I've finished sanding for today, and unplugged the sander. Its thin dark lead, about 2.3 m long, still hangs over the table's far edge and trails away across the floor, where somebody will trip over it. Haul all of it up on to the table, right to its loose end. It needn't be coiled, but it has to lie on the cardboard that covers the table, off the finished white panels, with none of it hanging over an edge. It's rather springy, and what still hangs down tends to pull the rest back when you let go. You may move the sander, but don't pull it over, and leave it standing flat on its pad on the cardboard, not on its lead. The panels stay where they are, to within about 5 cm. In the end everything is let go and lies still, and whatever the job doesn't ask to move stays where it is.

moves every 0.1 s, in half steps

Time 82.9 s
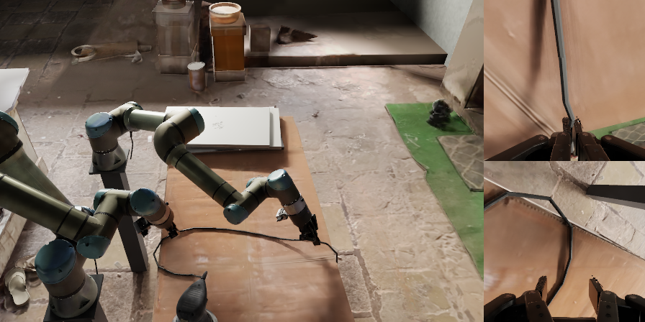C541 R438777477510589545448466579051 L571799475550584480538500593006

R502496498
hold
hold
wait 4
L498492500
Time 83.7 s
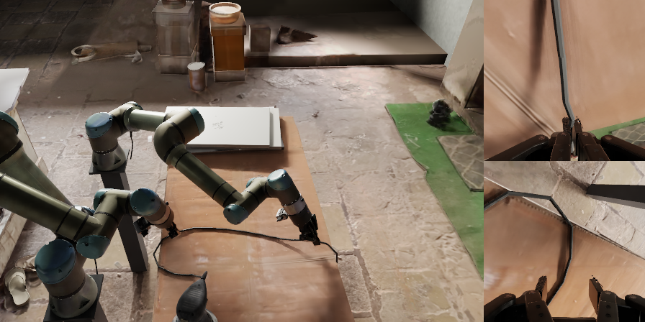C541 R438776477510589545448466579051 L571799475550584480538500593006

L492468500
L482430501502502502495
L467390502501504504495
L455354504503506505495
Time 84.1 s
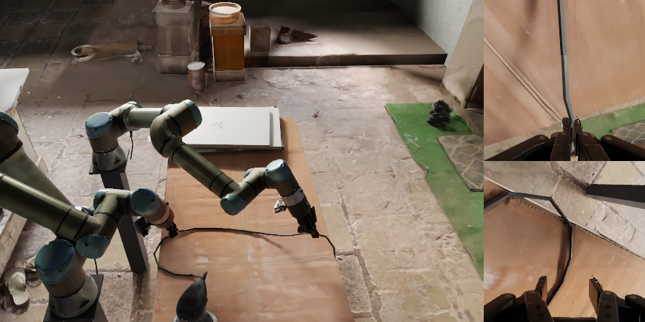C541 R438776477510589545448466579051 L567785475548585480539500592006

L437326511503508507495
L419300519505508507495
L398284534504510509495
L377272548504510509495
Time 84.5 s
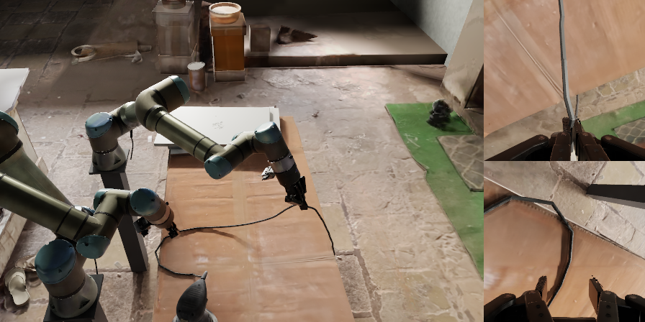C541 R438776477510589545448466579051 L552748479543588480544499590006

L356266565504510509495
L336272581506510509495
L319278598506510509495
L303292616506510511495
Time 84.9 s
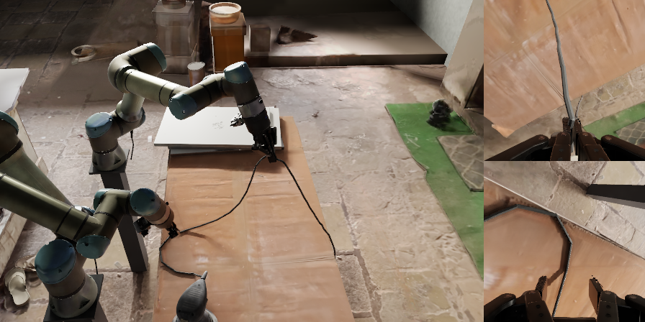C541 R438776477510589545448466579051 L522707494537591481549499587006

L291310630506510511495
L284334641506510509495
L283358649506512509495
L286384653504510509495
